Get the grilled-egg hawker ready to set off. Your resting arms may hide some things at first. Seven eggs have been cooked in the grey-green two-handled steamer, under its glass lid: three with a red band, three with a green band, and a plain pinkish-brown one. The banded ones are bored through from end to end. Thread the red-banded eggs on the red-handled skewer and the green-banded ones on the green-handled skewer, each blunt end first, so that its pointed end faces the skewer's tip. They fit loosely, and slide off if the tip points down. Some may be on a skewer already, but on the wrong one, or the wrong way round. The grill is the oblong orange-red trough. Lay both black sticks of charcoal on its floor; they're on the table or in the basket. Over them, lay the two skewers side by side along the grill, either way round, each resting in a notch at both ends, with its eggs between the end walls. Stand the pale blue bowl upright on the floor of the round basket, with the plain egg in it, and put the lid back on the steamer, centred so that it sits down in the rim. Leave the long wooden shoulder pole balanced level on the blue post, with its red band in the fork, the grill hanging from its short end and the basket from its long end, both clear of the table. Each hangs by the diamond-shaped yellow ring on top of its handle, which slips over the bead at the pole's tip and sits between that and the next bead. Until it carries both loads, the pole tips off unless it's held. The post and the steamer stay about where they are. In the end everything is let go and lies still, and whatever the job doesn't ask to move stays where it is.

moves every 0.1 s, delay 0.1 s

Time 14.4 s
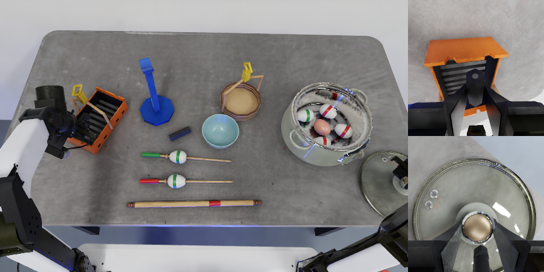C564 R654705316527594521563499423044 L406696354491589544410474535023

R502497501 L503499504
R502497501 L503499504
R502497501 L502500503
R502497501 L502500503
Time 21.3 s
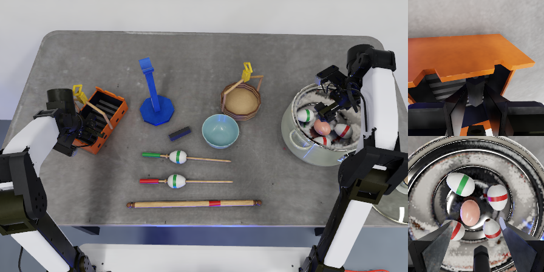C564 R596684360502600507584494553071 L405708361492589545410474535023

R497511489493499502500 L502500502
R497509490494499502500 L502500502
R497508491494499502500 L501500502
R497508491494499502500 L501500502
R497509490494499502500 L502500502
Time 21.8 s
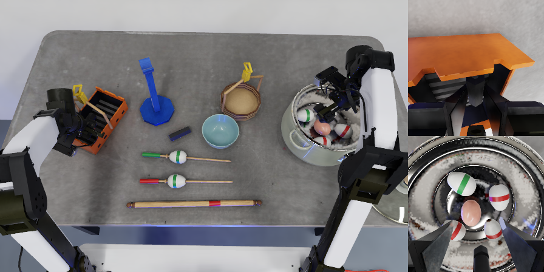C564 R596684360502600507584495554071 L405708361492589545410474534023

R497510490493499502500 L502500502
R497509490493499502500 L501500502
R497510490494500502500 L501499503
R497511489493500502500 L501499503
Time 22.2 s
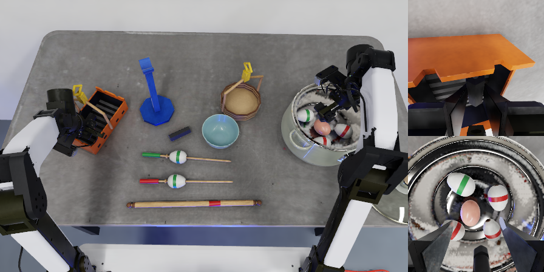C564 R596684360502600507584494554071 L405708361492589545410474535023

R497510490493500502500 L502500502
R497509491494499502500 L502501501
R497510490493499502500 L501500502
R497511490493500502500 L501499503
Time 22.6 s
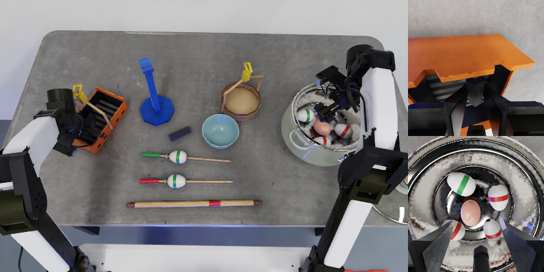C564 R596684360502600507584494554071 L405709361492589545410474535023

R497511490493500502500 L501499503
R497511490493500502500 L502500502
R497511490493499502500 L502500502
R497511490493499502500 L501500502
R496520488493499502480 L501500502501500499514
R494529485493499502480 L502500502501500499514
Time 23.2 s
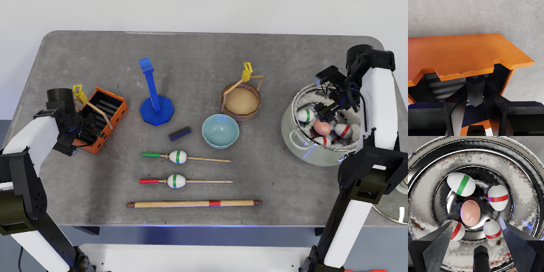C564 R596685360502600506584495554067 L405708361492589545410474534024

R494533487494499502488 L502500502501500499511
R495531491496499502500 L501500502
R497529493496499502500 L501500502
R497526492495499502500 L502499502
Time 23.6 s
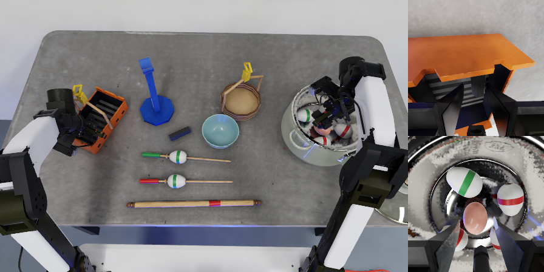C564 R595695358502600505584496555051 L405709361492589545410474534035

R496518492495499502500 L502489497
R496512491495499502500 L503478491
R496509490494499502500 L504469486
R496509489494499502500 L505468483
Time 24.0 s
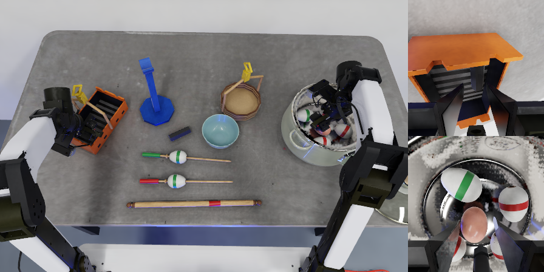C564 R596697359502600506584495555051 L405703358492589546410474534035

R496509489494499502500 L504469482
R496509489494499502500 L513472485498503499500
R496509489494499502500 L522474488497506498500
R496509489494499502500 L526477489497507498500
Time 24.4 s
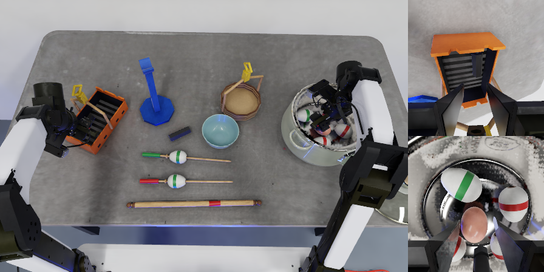C564 R596698359502600506583495555051 L410689352493589545411475537035

R496507491495500502500 L531484494496508498500
R497506492495500502500 L537490499495510498500
R496507492495500502500 L540494500495510498500
R497507493496500502500 L524498499496506498500
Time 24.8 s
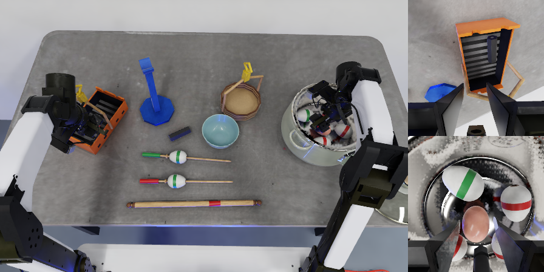C564 R595697358502600505583496555051 L423683352500591541415478549035

R497507493496500502500 L524500500496506498500
R497507493496500502500 L531501501495508498500
R497507493496500502500 L541501501495510498500
R497507493496500502500 L525501500497506498500
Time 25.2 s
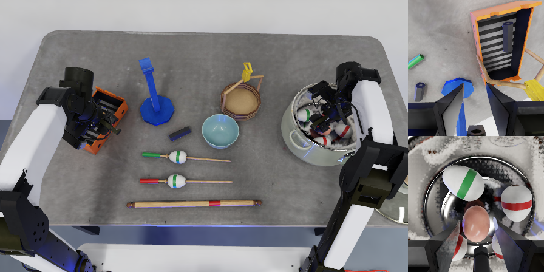C564 R595698358502600505583496555051 L432683352504593537420481557035

R497506493496500502500 L525503500497506498500
R497506493496500502500 L531504502496508498500
R497506493496500502500 L540506501495510498500
R497506493496500502500 L540507500494510498500
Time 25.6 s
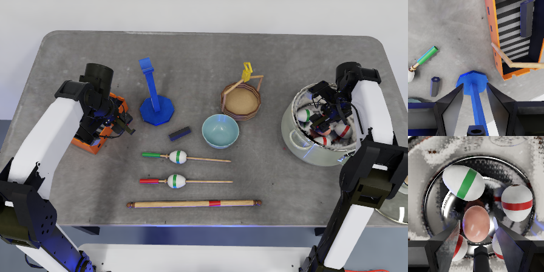C564 R595698358502600505583496555051 L445684353510594532427485567035

R497506493496500502500 L539509500494510498500
R497506494496500501500 L539510500494510497500
R498504496 L538512500495510497500
R499502498 L537514500495511498500
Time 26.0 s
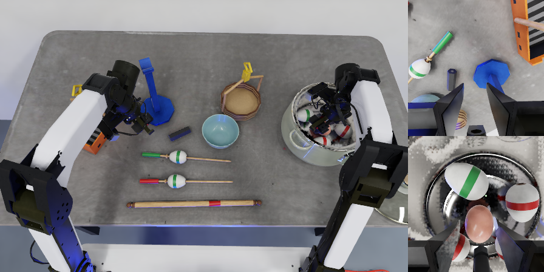C564 R595699357501600502583498555051 L458686354515596525435490575035

L537515500495511498500
L523510499496507499500
L519511499497505499500
L519512500497505499500
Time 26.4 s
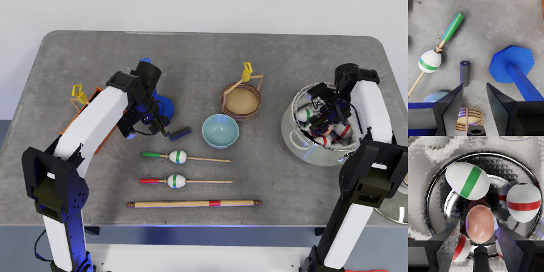C564 R595699357500600502583499555051 L469691355519597518443495582035

L521514500497506499500
L518511500497505499500
L514509500498504499500
L510507499498503499500
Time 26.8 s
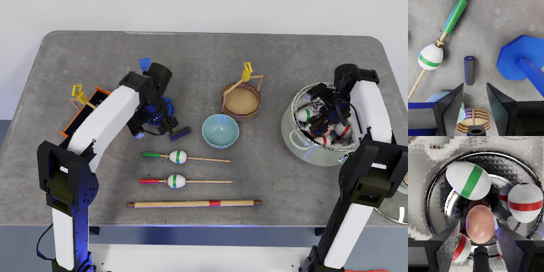C564 R595699356500600501583499555051 L475695355520597515448498585035

L507507499
L506508500
L506510500
L506510501
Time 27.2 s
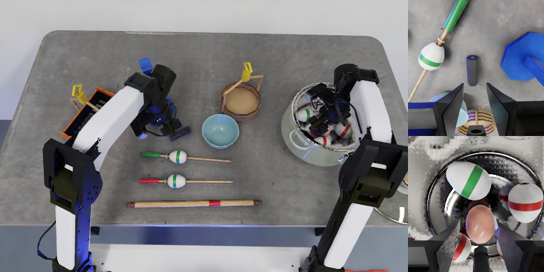C564 R595699356500600501583499555051 L477697355520597513449499586035

L505509501
L505508501
L504505500
L503503500
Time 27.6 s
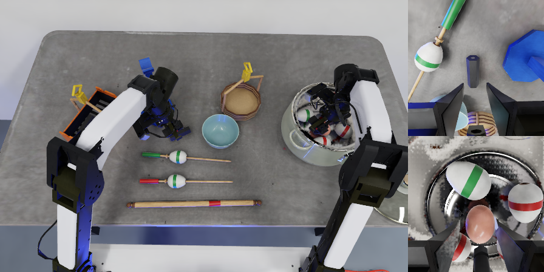C564 R595699356500600501583499555051 L478699355520597513450499586035

L502502500
L502502500
L502502500
L502502500
L502502500
L502502500
L501501500
hold
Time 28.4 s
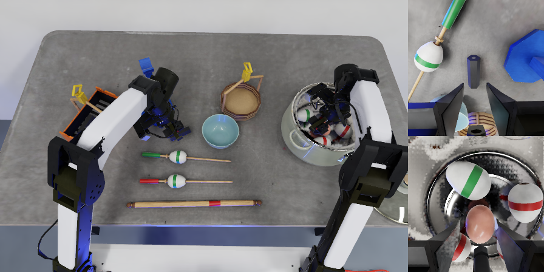C564 R595699356500600501583499555051 L478700355521597513450499586035

hold
R501499503 L503511501500501499511
R502497505 L506519501500501499511
R501498503 L505516501500501500506
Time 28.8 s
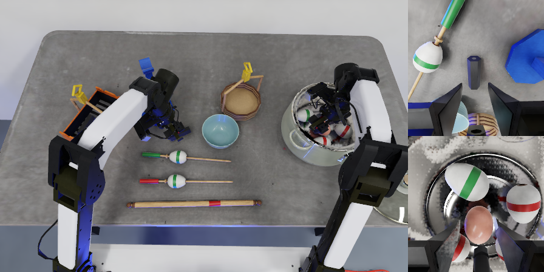C564 R595699358501600502583499555051 L479704355521597512450500587045

L505512502
L504512503
L503513502
L502510502
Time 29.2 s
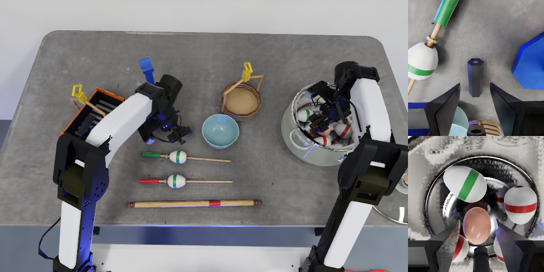C564 R595699358501600501583499555051 L481708356521597512451500587046

L502508502
L502508502
L502508501
L502508501
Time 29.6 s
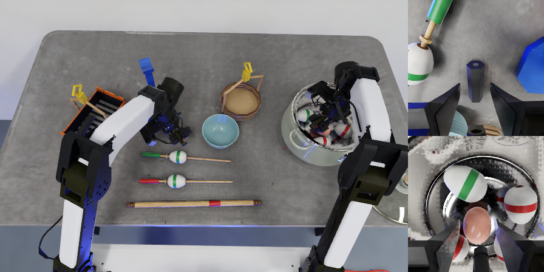C564 R595699358500600501583499555051 L482711356522597512451500587046

L501507501
L501504501
hold
hold
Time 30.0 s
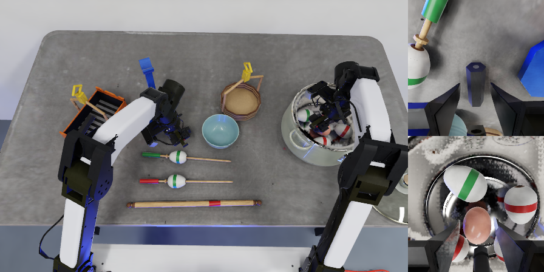C564 R595699358500600501583499555051 L482713356522597512451500587046

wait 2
R500500499500500500460 L499501500500500500460
R500500500500500500460 L499500500500500500460
R500500500500500500460 L499500500500500500469
R500500500500500500460 L499499501500500500476
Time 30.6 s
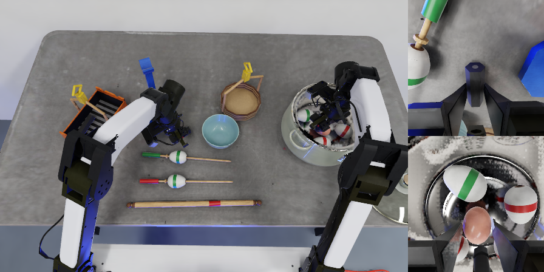C564 R595699358500600501583499555042 L482713356522597512451500587026

R500500500500500500460 L500499501500500500476
L499500501500500500476
R500487499 L496489498
R500475499 L494478497
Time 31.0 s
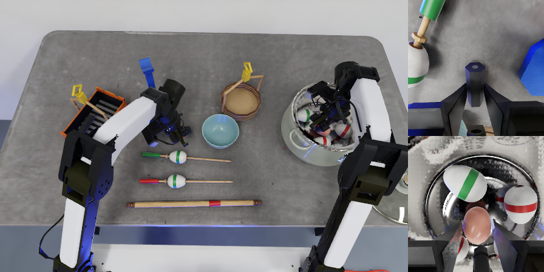C564 R595698358500600501583499555042 L482713357522597512451500587026

R500458499504500500490 L482468488499498499490
R500448498507500499490 L471466481499496498490
R492451498509500499490 L466477477498495498490
R484460498509501499490 L468488477498495498490
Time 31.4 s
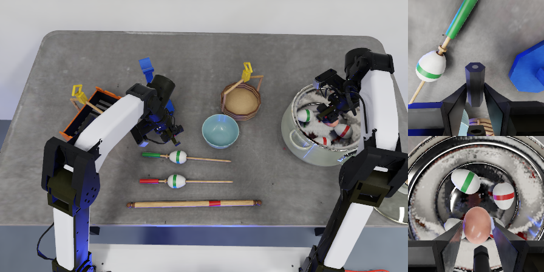C564 R595680358502600509583493555042 L473702351522597512446502584026

R480469499507502499490 L472493478497495497490
R473479500504503500490 L472492481498495496490
R466488499502505501490 L471491483499495496490
R461493499500506502490 L470491483499495497490
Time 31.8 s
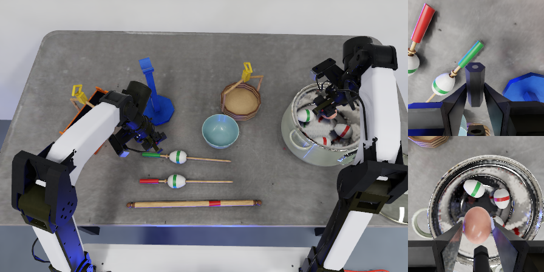C564 R585672357502599514584490553042 L461700342524597510439507579026

R476494499500504501490 L482493490499497498490
R477497499500505501490 L481493492499497497490
R471500500500506501490 L474493490498496496490
R460500500500505502490 L465490489498494496490
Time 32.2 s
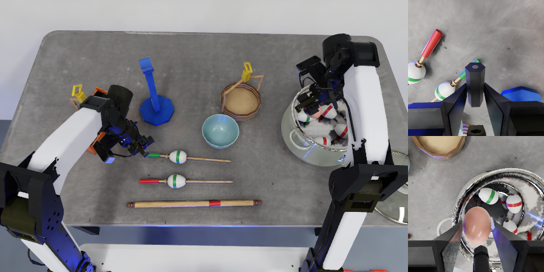C564 R575671357502599514587492549042 L454699338526596509435510576026

R474499500500504502490 L479493492498497498490
R477501500500505501490 L480493495498497497490
R471503501500506501490 L473491496498495496490
R461504501500505502490 L464490496497492496490
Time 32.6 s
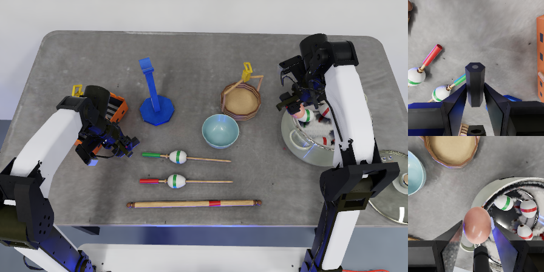C564 R564672357500599513589494544042 L443697336529595508430515570026

R475502500500504502490 L479492496498496498490
R477503500500505502490 L480492499498497497490
R470504501500505502490 L474491503498495496490
R461507500500505502490 L465491504497493496490
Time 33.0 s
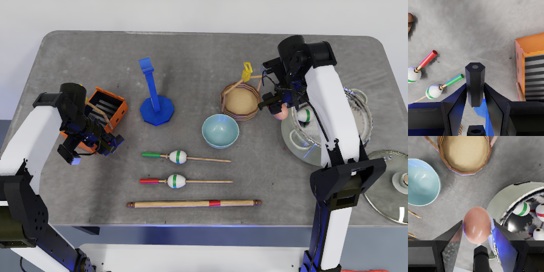C564 R551674357499599512592497539042 L431693337532594509424520562026

R474504500500504501490 L480494500497496497490
R477505501501505501490 L482494504497497497490
R471507501501505501490 L477492511497495496490
R463511501500505502490 L469492514497493496490
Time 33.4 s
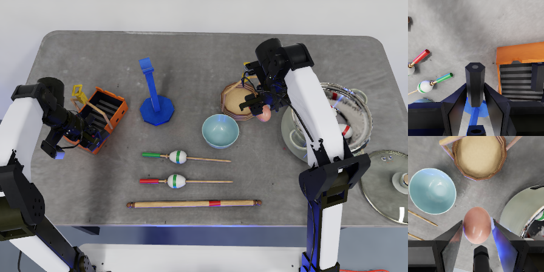C564 R541676356498599511593498536042 L423691340534594508421524557026

R475507502500503502490 L483495506497496497490
R478507502501504502490 L486494509497497497490
R472510502501505501490 L482492516498496496490
R464515502501505502490 L476492520497494496490
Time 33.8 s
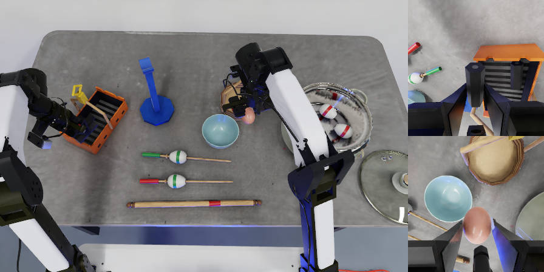C564 R529680356496599510595500531042 L413689347537593509418528550026

R476510501501504501490 L485495510497496497490
R482509502501504501490 L494502506497497498490
R483511503501503501490 L497506508498497497490
R481514502501502501490 L496508510498497497490
